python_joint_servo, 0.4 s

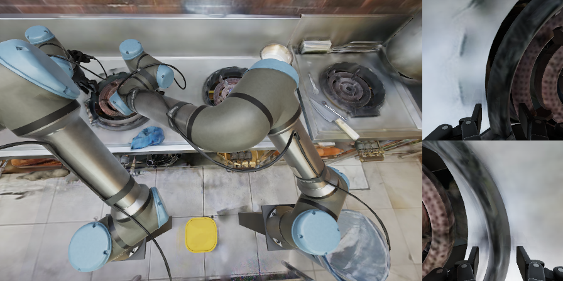R joints -38 -141 -63 -66 92 65, 584 238 24, 0 1 -100, -23 -97 -1, 50. L joints -59 -129 -86 -56 91 44, 656 553 23, 0 0 -100, -22 -98 0, 50. Camera 73 3 768, 37 -5 -93, -5 -100 3
right.servo_j([-0.657, -2.455, -1.096, -1.152, 1.605, 1.139])
right.gripper.move(0.050)
left.servo_j([-1.030, -2.245, -1.493, -0.985, 1.594, 0.759])
left.gripper.move(0.050)

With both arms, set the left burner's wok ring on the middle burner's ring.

right.servo_j([-0.656, -2.467, -1.097, -1.145, 1.601, 1.136])
right.gripper.move(0.026)
left.servo_j([-1.031, -2.255, -1.505, -0.959, 1.598, 0.757])
left.gripper.move(0.025)
